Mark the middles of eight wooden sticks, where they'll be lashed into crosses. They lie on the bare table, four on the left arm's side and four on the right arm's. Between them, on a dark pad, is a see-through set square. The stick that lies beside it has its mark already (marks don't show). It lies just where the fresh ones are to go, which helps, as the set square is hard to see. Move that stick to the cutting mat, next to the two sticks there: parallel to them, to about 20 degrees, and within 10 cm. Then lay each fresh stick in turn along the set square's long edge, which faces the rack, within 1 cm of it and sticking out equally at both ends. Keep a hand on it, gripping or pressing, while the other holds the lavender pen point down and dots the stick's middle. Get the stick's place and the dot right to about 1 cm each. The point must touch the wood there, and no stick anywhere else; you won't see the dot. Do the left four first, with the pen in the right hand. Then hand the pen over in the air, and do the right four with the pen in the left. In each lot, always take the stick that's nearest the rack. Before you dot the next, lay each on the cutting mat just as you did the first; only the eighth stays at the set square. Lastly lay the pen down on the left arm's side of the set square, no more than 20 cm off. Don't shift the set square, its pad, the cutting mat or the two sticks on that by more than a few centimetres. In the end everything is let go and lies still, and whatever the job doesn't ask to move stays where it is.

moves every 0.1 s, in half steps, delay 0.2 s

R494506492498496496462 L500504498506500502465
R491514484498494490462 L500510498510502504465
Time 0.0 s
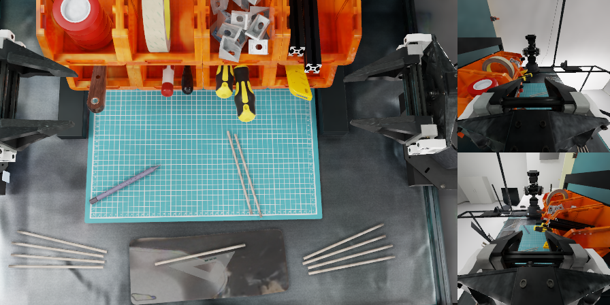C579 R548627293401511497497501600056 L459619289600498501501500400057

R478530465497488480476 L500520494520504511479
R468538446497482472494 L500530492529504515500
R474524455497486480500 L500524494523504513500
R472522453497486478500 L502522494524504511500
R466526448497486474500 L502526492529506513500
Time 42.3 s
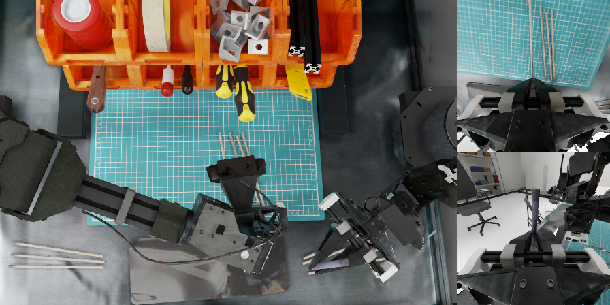C579 R544670235423517438437500578007 L513690259492595529598502519004

L514512503498492496498
L512506499498496494498
L512494499498498494514
L512492499498498494508
L508478500
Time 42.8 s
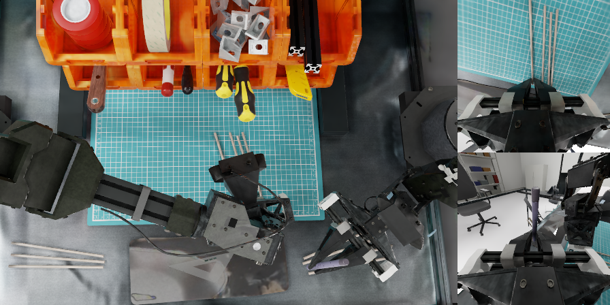C579 R544670235423517438437500578007 L515695261489595528596503528004

L510464500
L494452500498508496500
L480442497498518494500
L456444490498532492500
L441448485498540490500
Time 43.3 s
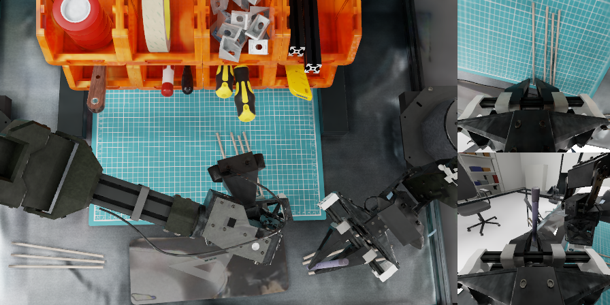C579 R544670235423517438438500578007 L514695261489595529596503528011

L457458482498530492500
L455462482498532492500
L443468485498540492500
L459466488498532492500
L455468484498534492500
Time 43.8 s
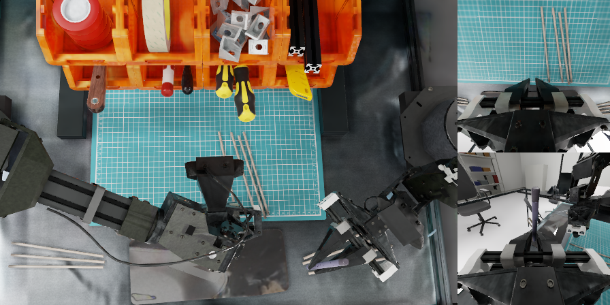C579 R544670235423517438438500578007 L503692260496595530600503506011

L443472485498538494500
L457472486498530494500
L455472484498532492500
L441478485500540494500
L457476486498532494500
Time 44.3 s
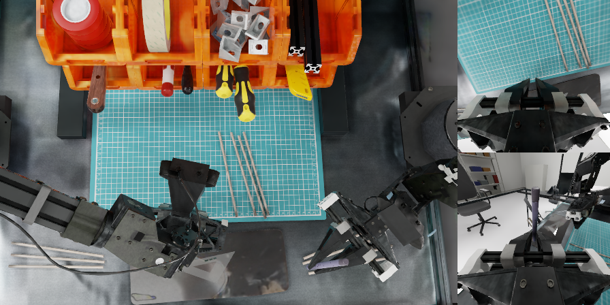C579 R544670235423517438438500578007 L489691258505595530598502478011

L453478482498534494500
L441480485498538494500
L457480488498530494500
L451482484498534494500
L441484485500540494500
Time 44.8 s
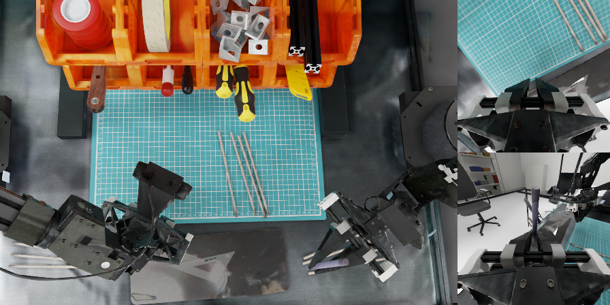C579 R544670235423517438438500578007 L478690256513595528590501457011

L455484488500530496500
L449486484498534496500
L439488485498540496500
L455488488498532496500
L449490486500534496500
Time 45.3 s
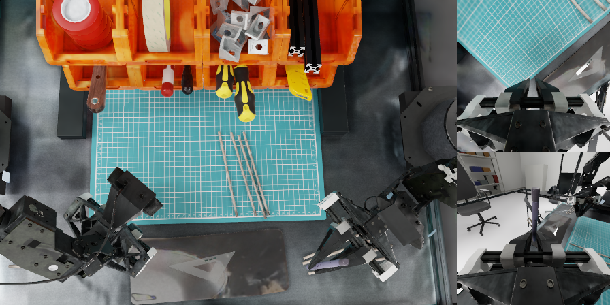C579 R544670235423517438438500578007 L464689253521595524575500434011

L437492487500540496500
L453490488500532496500
L449492484498534496500
L437494487500538498500
L451492486500532498500
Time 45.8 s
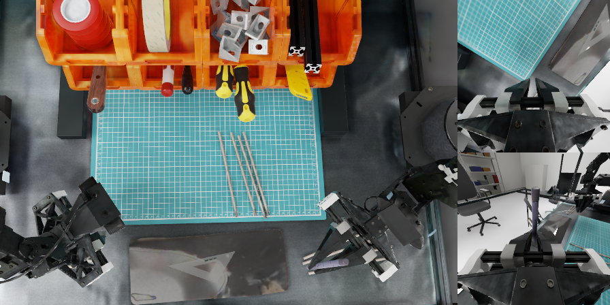C579 R544670235423517438438500578007 L453689251527595518558499419011

L447494485500534498500
L436496489500540498500
L450498490500532498500
L447498485500534498500
L434498489500538498500
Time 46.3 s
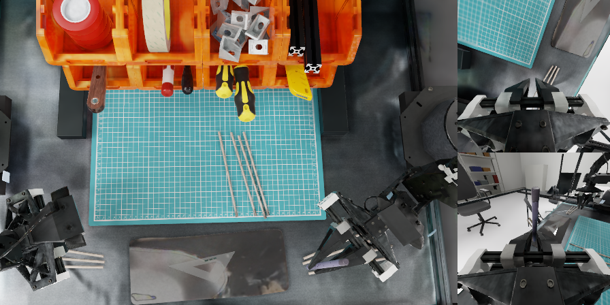C579 R544670235423517438438500578007 L439688249532594511534499406011

L449496488500532498500
L445498487500534498500
L440500491502536498500
L446500489502532500500
L454500490500528500500
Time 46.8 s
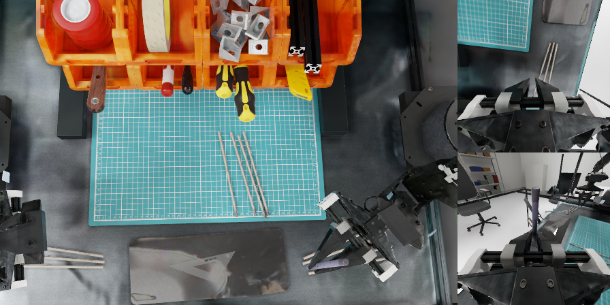C579 R544670235423517438438500578007 L427688246534594503511499401011

L458502494500524500500
L458502492500526498500
L468502492502520498500
L480510495502512500500
L488516497500508500500
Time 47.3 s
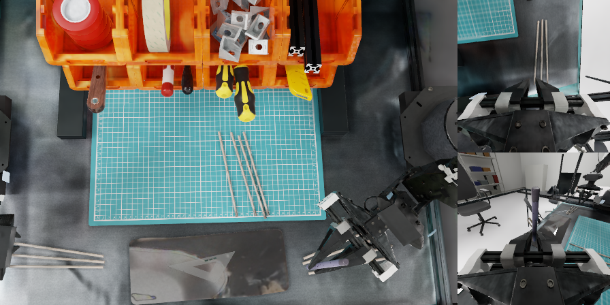C579 R544670235423517438438500578007 L417688244535594496491499400011

L490518500
L490518500502506500500
L492514498
L496516500
L496518502
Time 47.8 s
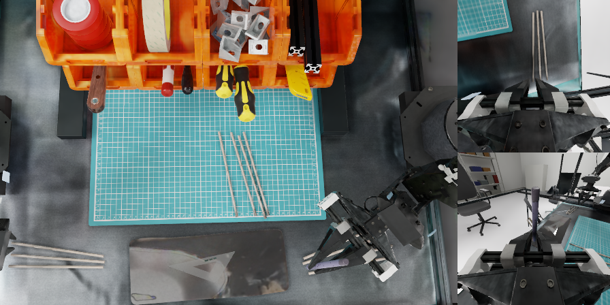C579 R544670235423517438438500578007 L415691244535594494486499401011

L498514502
L498510502
L498506502
hold
hold
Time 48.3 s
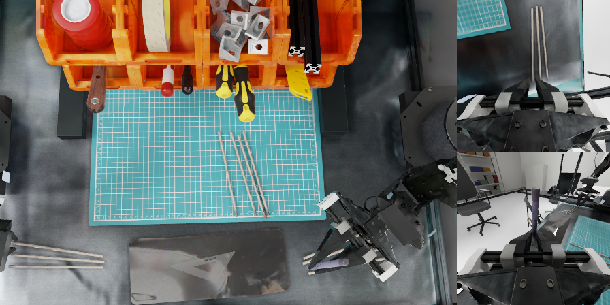C579 R544670235423517438438500578007 L414693244535594494486499401011

L498502502
hold
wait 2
L500506498
L500510498
L500512496
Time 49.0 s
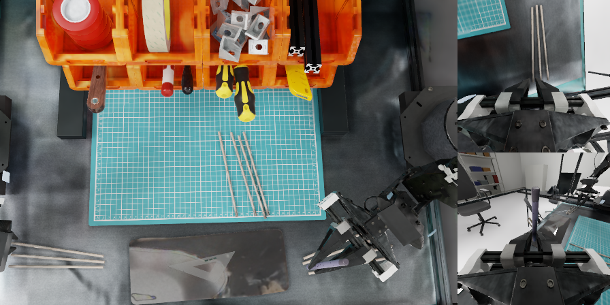C579 R544670235423517438438500578007 L414693244535594495485500401011

L500510498
L500508500
L500506502
L500504502
L500502500
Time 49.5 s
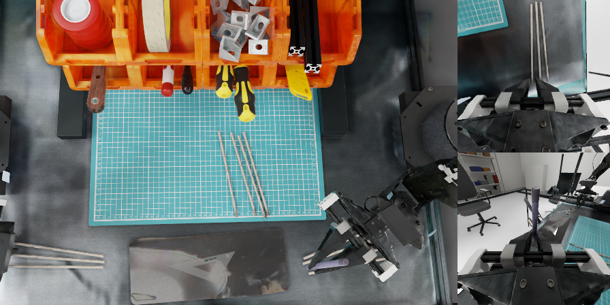C579 R544670235423517438438500578007 L414695243535594495485500401011

L500502500500500500490
L500504502500500500490
hold
L500502500
L498488502
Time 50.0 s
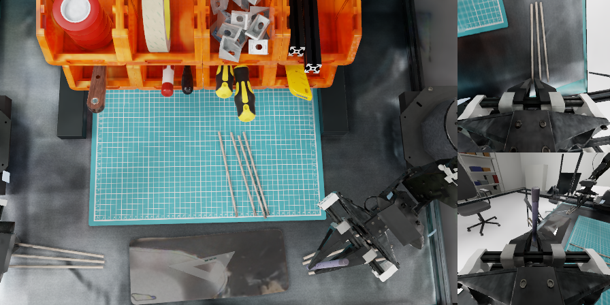C579 R544670235423517438438500578007 L414696243535593495485500401004

L498472502
L516462499500498500498
L534456492498494500498
R496500500 L563466485496488502498
R492500500 L579480484496484502498
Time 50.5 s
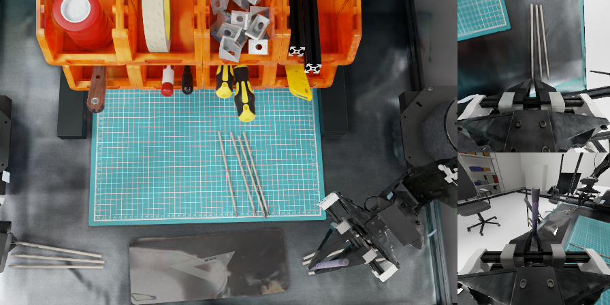C579 R544670235423517438438500578007 L414693244534594496484501401004

R490500500 L587488484496482502498
R472500501500504500494 L589490482496484502498
R458502502500506500494 L591490480498486500498
R448504504500508500494 L591490480498486500498
R460504502 L567490483496490500498
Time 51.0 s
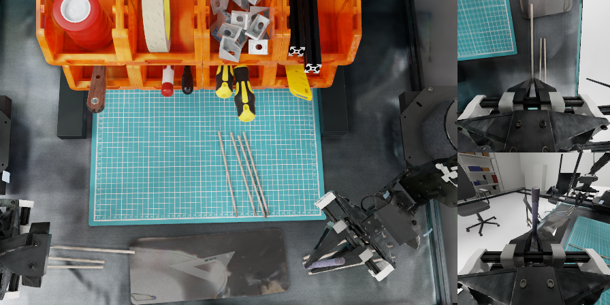C579 R541670235422517439438500579007 L431689242533595499494501400004

R454504500498506500494 L569490485496488500498
R444504499498508500494 L579488484496488500498
R432502503498510500494 L591486482496486500498
R448502504500508500494 L571488489496488500498
R448502504500508500494 L571488487496488498498
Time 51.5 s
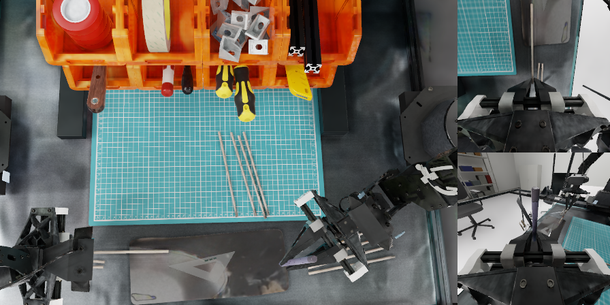C579 R531671237419516444443499582007 L446689240531595502502501400004

R440502501500508500494 L579486484498488500498
R430502503500510500494 L593484482498486500498
R446500503498508500494 L573484487496490498498
R444500503498508500494 L573484489496490498498
R436500503498508502494 L583484486496488498498
